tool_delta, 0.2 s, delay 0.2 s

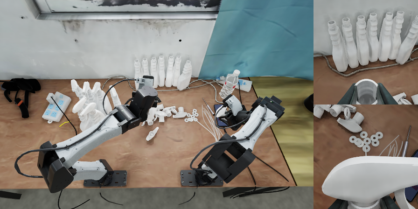R 311 685 382, -41 77 49, 76 -1 65, 30. L -35 600 472, 12 38 92, 99 -1 -12, 20. Camera 899, 1 84 55, 100 -1 0

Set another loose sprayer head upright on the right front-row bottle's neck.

R500500500500500500470 L474459454491499505480
